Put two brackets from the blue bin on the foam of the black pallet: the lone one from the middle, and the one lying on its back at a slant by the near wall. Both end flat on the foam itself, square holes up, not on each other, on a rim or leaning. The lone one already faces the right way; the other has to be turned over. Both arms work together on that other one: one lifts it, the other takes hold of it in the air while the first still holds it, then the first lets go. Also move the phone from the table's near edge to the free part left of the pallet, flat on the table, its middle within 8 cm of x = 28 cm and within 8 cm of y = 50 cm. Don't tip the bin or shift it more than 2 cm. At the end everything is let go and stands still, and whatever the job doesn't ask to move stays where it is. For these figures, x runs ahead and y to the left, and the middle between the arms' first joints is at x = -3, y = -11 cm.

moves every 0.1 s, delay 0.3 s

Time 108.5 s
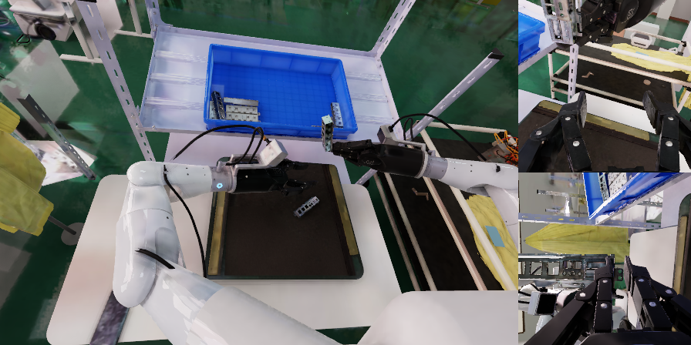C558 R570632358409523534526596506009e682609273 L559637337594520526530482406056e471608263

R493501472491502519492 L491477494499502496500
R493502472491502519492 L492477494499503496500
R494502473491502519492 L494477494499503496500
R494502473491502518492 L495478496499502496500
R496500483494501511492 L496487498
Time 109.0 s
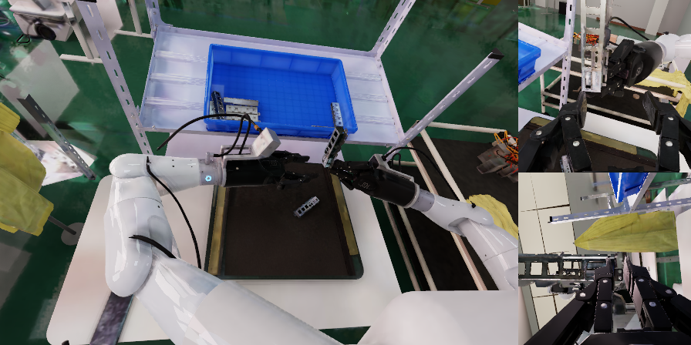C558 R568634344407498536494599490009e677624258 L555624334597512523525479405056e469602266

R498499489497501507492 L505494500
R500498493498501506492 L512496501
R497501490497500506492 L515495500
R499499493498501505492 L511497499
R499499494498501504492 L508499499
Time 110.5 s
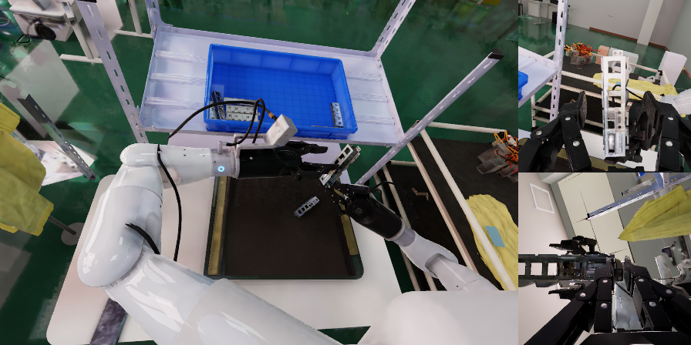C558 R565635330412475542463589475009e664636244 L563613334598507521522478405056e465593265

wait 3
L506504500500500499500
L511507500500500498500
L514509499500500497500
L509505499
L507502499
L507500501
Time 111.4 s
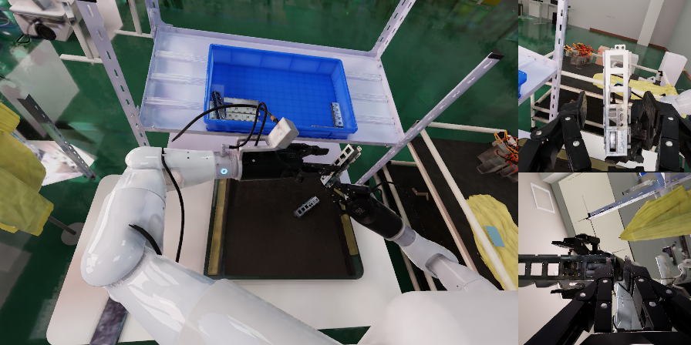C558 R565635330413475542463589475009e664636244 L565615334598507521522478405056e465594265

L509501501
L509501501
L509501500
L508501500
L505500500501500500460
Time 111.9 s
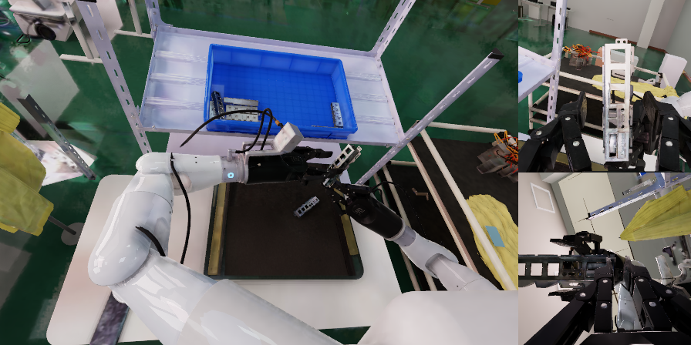C558 R565635330413475542463589475009e664636244 L568617334598505521522477405056e466596266

L502499500501500500460
L501499500500500499460
L500499501500500499474
L500499501500500500475
L500499501500500500475
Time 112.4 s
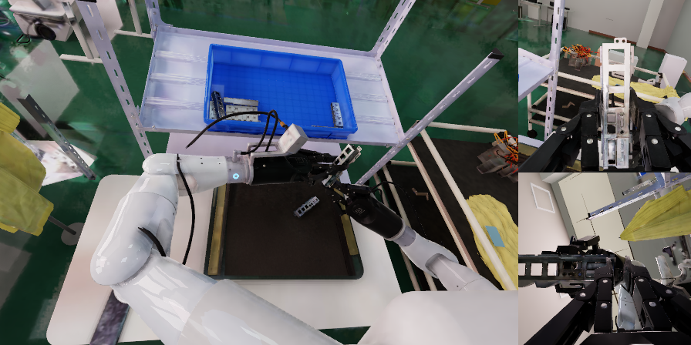C558 R565635330413475542463589475009e664636244 L571618334598505521522477405026e467597266

L500499501501500500475
hold
hold
hold
hold
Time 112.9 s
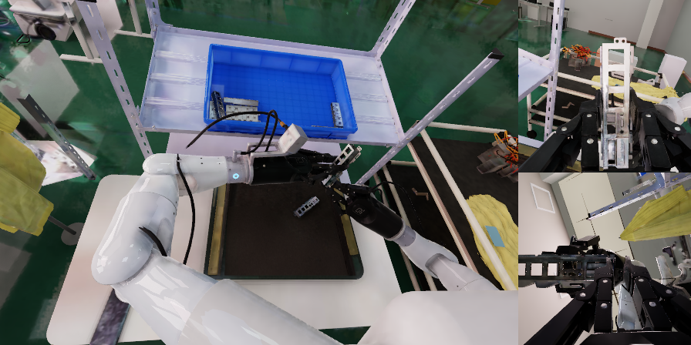C558 R565635330413475542463589475009e664636244 L571618334598505521521477405026e467597266

R500501499500500500526
R500501499500500500526
R500501500499500500521
R499500500499500500506
hold
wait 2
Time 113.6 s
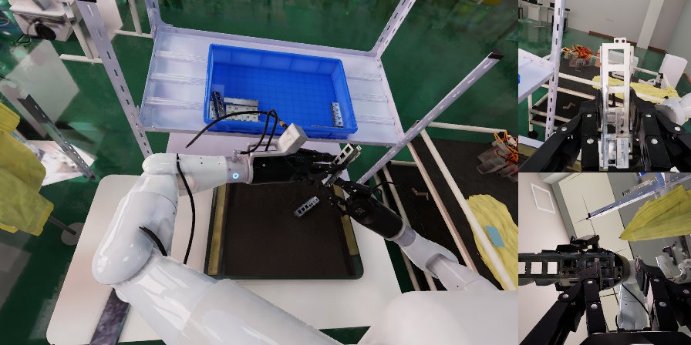C558 R565635330413475542462589475033e664636243 L571618335598505521522478405026e467597266

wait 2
R511504494
R522507489
R525508488 L488509498499499502490
R522505490 L475517497498499504490
R518504492 L471521497498499505490
R518505492 L480528499498499509490
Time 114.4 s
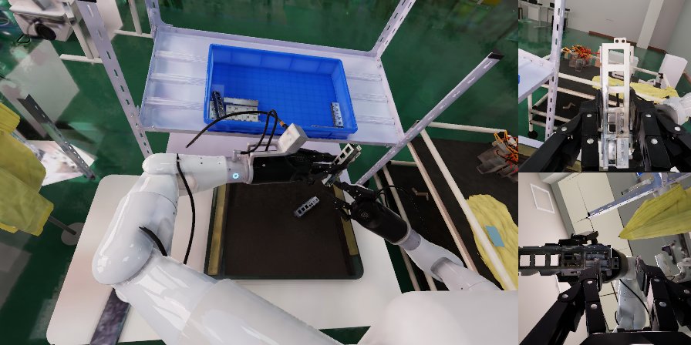C558 R570637327412475541463589474033e667635242 L571618335598505521522478405026e467597266

R519505492 L488534502497498512490
R518505492 L490534504497497513490
R511503496 L489534504497497513490
R504501500 L488536503496497514490
L489534503497498513490
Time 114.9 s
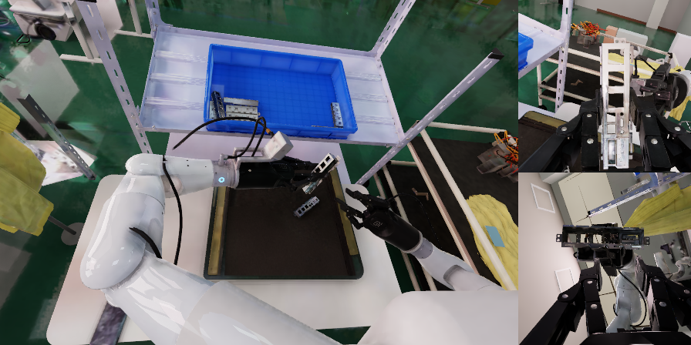C558 R579639323412475541463589474033e670633241 L562631335595519523527477407026e465594264

R501499501 L490532504498498513490
L489535505497497513490
Re505497503 L489532504497498513490
Re505497503 L489533504497498513490
L490533505498498513490
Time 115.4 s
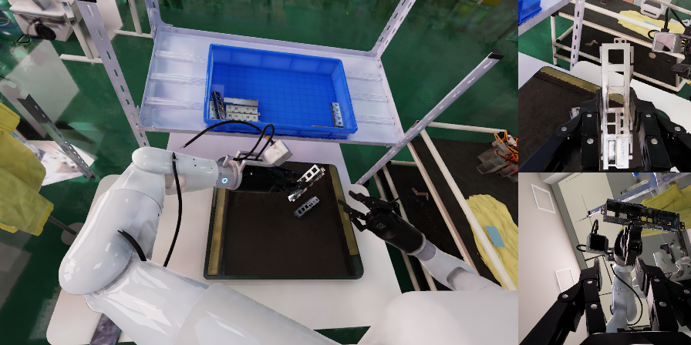C558 R581640322412475542463589474033e670633241 L557648336587541526537478410026e462589263

L491532504498498513490
L491532503497498513490
L492533504497498513490
L492531504498499513490
L493531505498499512490
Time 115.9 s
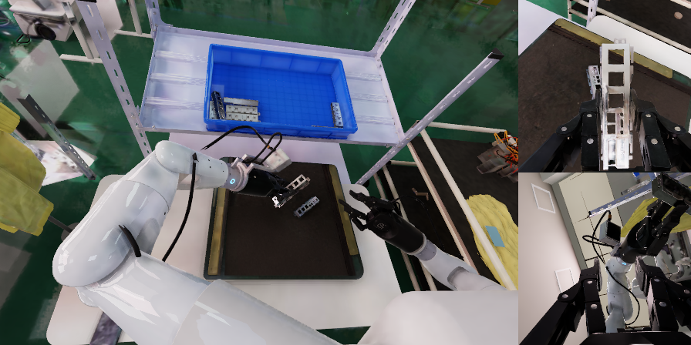C558 R581640322413475542463589474033e671632242 L551665338574562526546482413026e462586265

L492532507498499513490
L491533507498499513490
L493532506498499513490
L493534506497499513490
Re504497503 L494532504498500513490e520503522
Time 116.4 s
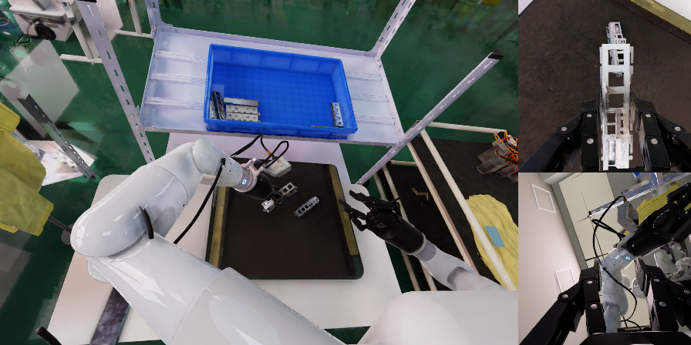C558 R581640322413475542462589474033e672632242 L546683341557578525553487416026e466583272

Re504497504 L493533504498499513490e521504522
L494536498497499514490
L496532497497500512490
L498529501498501509490
L496534502498500507490
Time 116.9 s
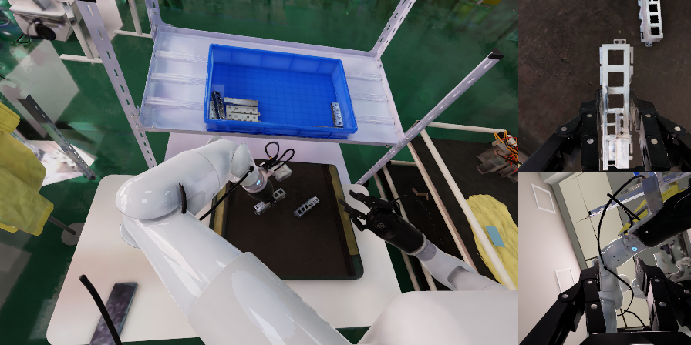C558 R581640322413475542463589475033e673631242 L541700343537590522560495420026e474583283

L496531498498500505490
L498531496499500503490
L498533497
L497530495
L498524494
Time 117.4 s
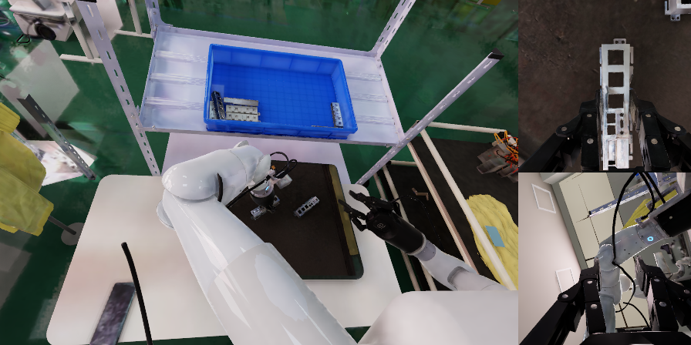C558 R581640322413475542462589474033e673631242 L540713344526595519560500420026e484587290

L499512497499499500532
L500505498499499500532
L500501500500500500528
L500501500500500500510
L499500499
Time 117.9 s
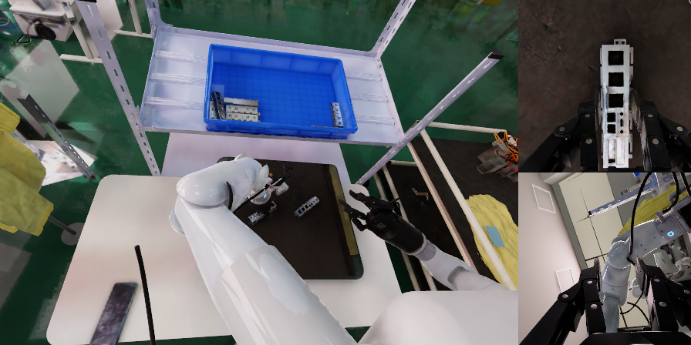C558 R581640322413475542463589474033e673631242 L539724343524595519560500420028e488594290

hold
hold
hold
L499487500
L499476500
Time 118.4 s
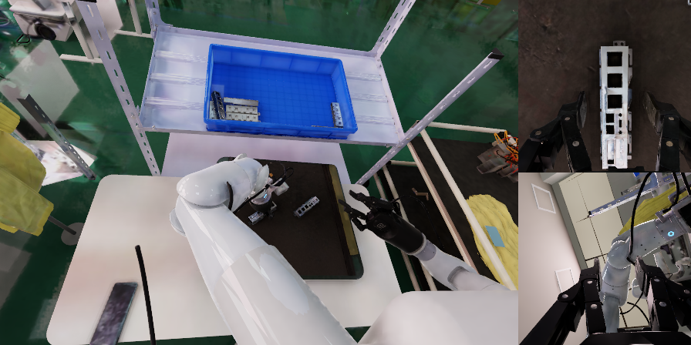C558 R581640322413475542463589474033e673631242 L539724343525595519560500420057e488594290

L498473502
L495481501
L491487498500500501535
Re503497504 L488491496500499501535
Re504497504 L487493496499499501525
L489495496499499501507
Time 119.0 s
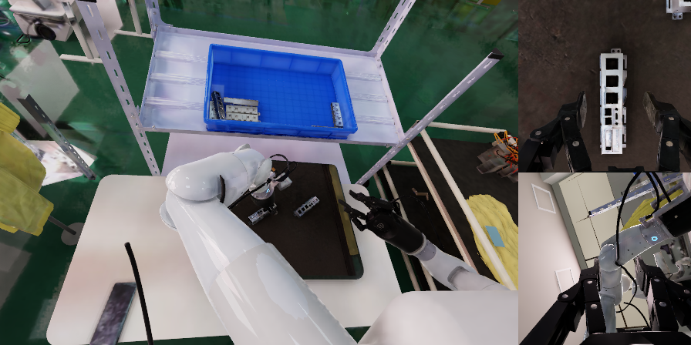C558 R581640322413475542463589474033e673631242 L540714343525595519561500421062e485588290

L491495497e494500495
L492495497e494500495
L493496496
L494496496499499501500
L496496499
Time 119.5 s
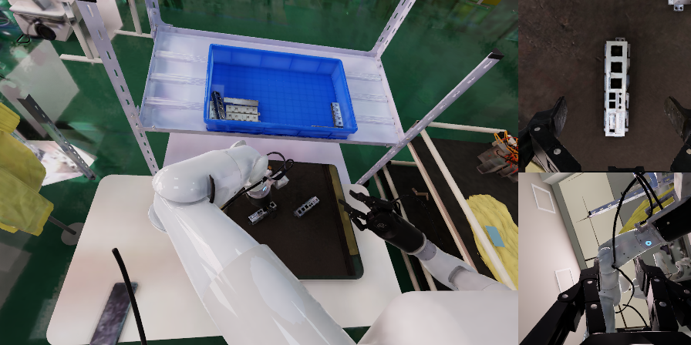C558 R582640322413475542463589475033e674631243 L536711342524595519562500421092e481586289

L498498500
L498500499
L498500499
L498500499
L498500499
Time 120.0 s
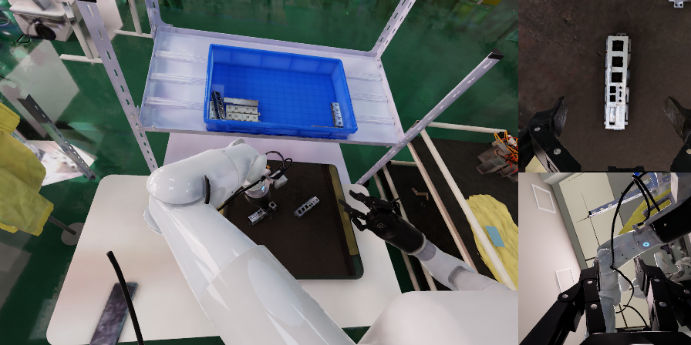C558 R581640322413475542462589474033e674630243 L534710341524595519563500422092e480585288

L499501499
L499501498
L499501499
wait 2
L485501496500497500500
L471502493499495500500
L461503491499494501500
L475503494499496501500
L477503492499496500500
L472503490499495500500
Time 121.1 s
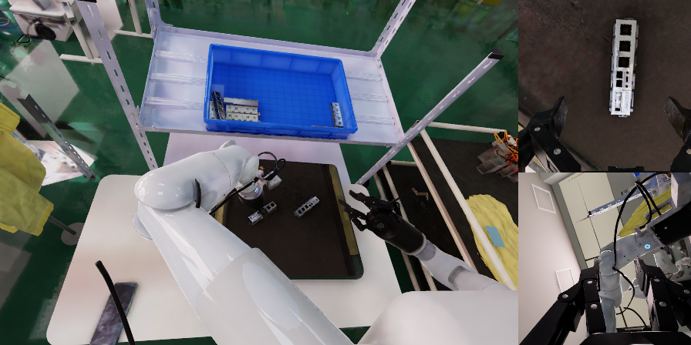C558 R581640322413475542463589474033e674630243 L529710340523595519565500424092e477584285

L462504489499493501500
L476502493500496500500
L477502491499496500500
L473501488499495500500
L464501487499493500500
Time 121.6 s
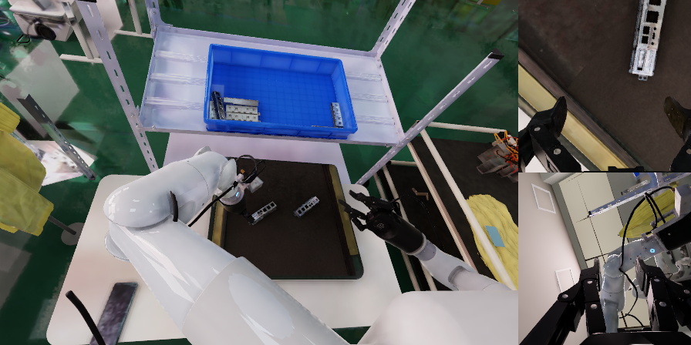C558 R581640322413475542463589474033e674630243 L513711335519596519571500430092e470583277

L475501491500495500500
L476500491500495500500
L474499488500495500500
L466500484499493500500
L478500490499495500500
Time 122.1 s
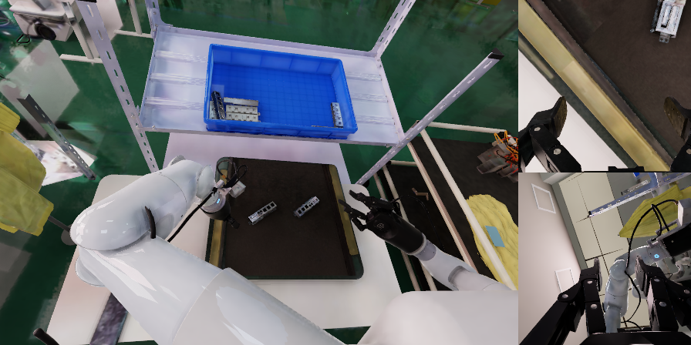C558 R581640322413475542463589474033e674630243 L500712329518597519576499436092e464582270

L478500490500495500500
L475500486500495500500
L468501480499493501500
L479500488500495501500
L481500487500496500500e493501483
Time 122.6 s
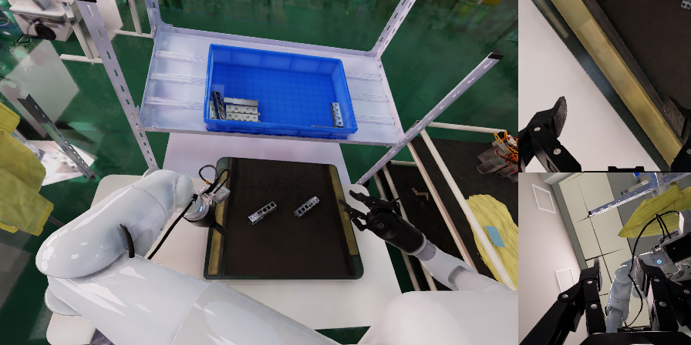C558 R581640322413475542463589474033e674630243 L488712322516597519581498442092e460581262

L477502481499495500500
L469503474498493501500
L469504474499493501500
L470504477499493500500
L470505475499493501500
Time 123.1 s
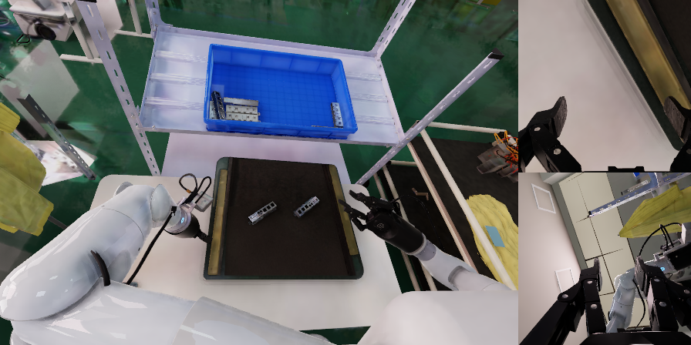C558 R581640322413475542463589474033e674630243 L476713312513597519586498449092e456580253

L470505476499493501500
L473505474499493501500
L471506472499493501500
L481504482499496501500
L481506479499495501500
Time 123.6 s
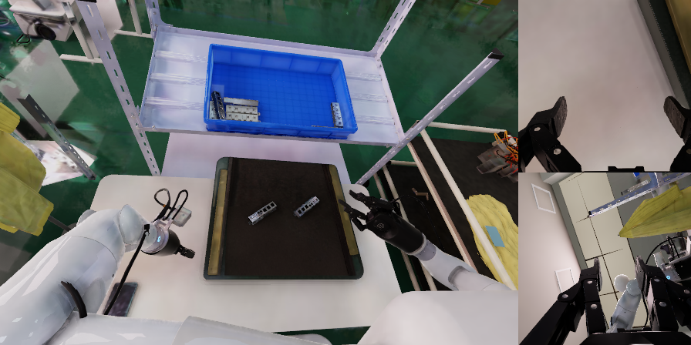C558 R581640322413475542463589474033e674630243 L463715300510598518591498458092e454577244

L481507476499495500500
L473509466498493501500
L480506477498495501500
L483506477498496501500
L482507474499495501500
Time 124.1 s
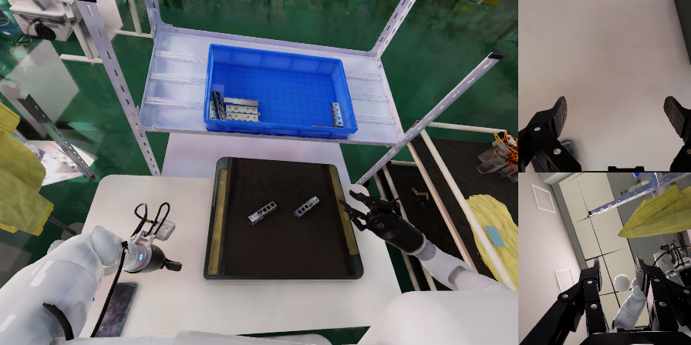C558 R581640322413475542463589474033e674630243 L453717290508598518594498466092e453576238

L476509466499494502500
L481506473498496501500
L482506473498495501500
L481507472499494501500
L476509465498494501500
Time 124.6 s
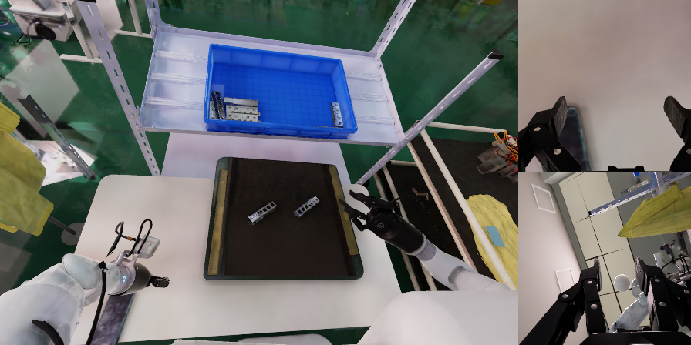C558 R581640322413475542463589474033e674630243 L445720278506598517596499473092e452574234

L481507472497495501500
L484507472497495501500
L486509472499496500500
L481510467498494501500
L486507474498495501500
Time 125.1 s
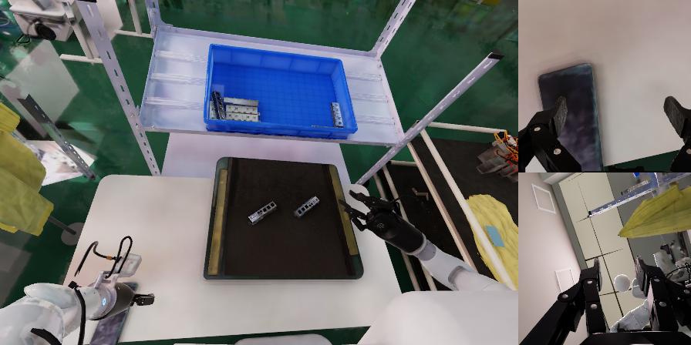C558 R581640322413475542463589474033e674630243 L437723266504599516598499481092e452575233

L490509483
L489510488499498500500
L490511489
L494509492
L496508494
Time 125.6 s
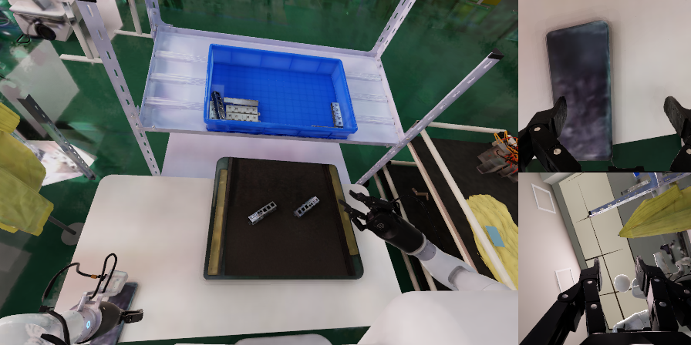C558 R581640322413475542463589474033e674630243 L430726255502599515599500486092e453577233

L496507495
L497506496
L497505497500499500500
L497505497
L497505498
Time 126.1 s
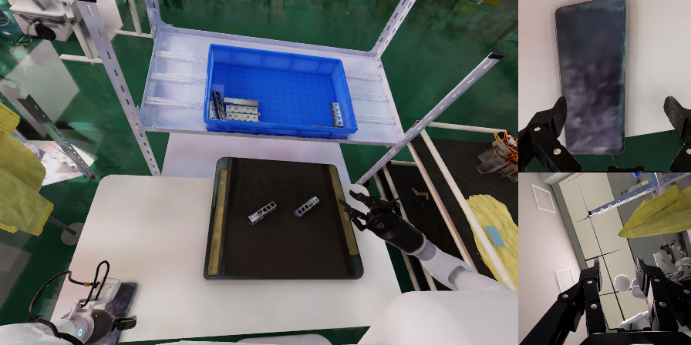C558 R581640322413475542463589474033e674630243 L425730251501599513599500488092e454584233

L499504499
L501502500
L502501502
L501501502
L501500502
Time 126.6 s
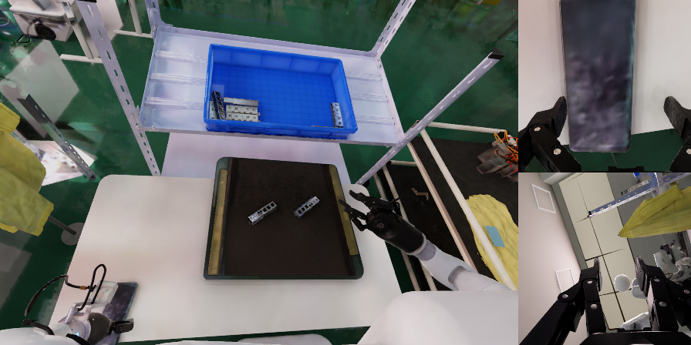C558 R581640322413475542463589474033e674630243 L424732249501599513599501488092e454587233

L500500502
hold
hold
hold
hold
L496504503
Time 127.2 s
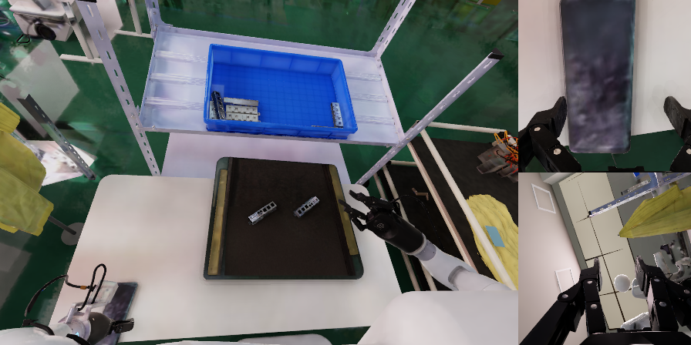C558 R581640322413475542463589474033e674630243 L424732249501599513599501488092e455588233

L491506505498500500500
L491507503498501501500
L496507504
L497507502499501500500
L496507500
L499506498498501500500e506513504
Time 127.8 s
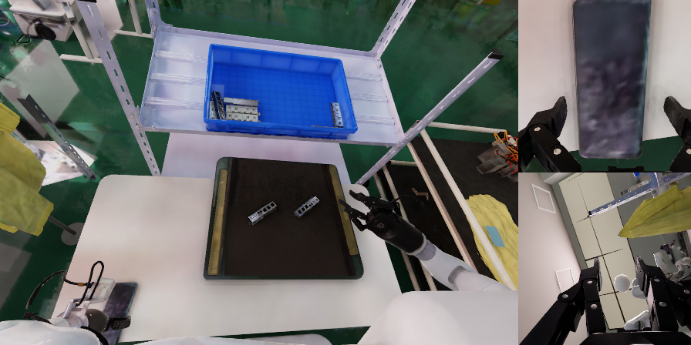C558 R581640322413475542463589474033e674630243 L421733251500599512599501488092e457594235

L502507497e504509502
L501508499e505509501
L501507499e505509500
L502504499e502503500
hold
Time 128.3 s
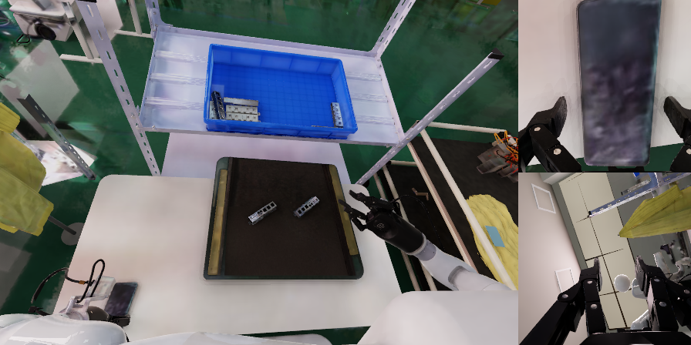C558 R581640322413475542463589474033e674630243 L419736251500599511599502488092e460603237

L499500500500500500470
L499500500500500500470
L500500500500500499478
L500501500500500499489
L500501500500500499489
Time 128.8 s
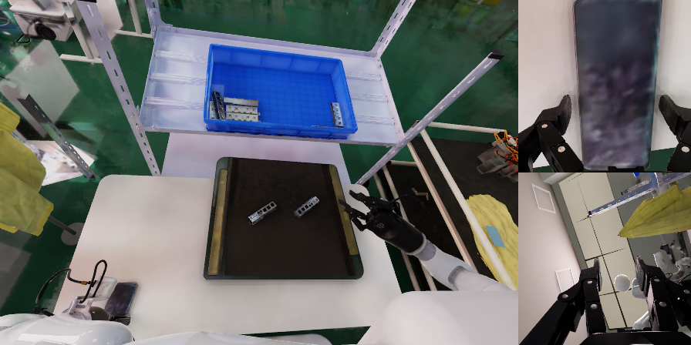C558 R581640322413475542463589474033e674630243 L419737251499599511599502487079e462605237

L500501500500500499489
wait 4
L501489504500500500490
L501482507500499499490
L499481508500499501490
L499485519500496503490e479444505
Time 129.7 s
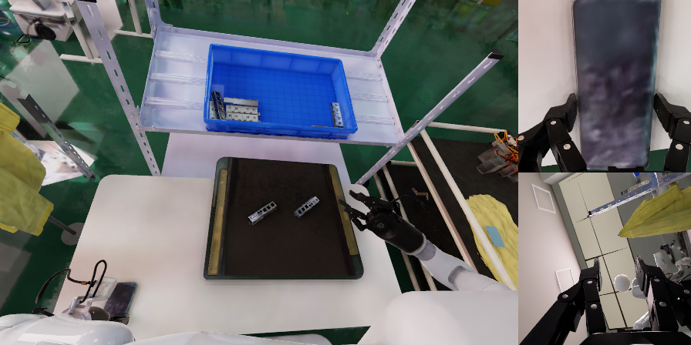C558 R581640322413475542463589474033e674630243 L420737251500599511599501488074e461604237

L504484532501492503490e486454508
L500485536503494502490
L500491536503493501490
L504496534501490501490
L509498541501490501490
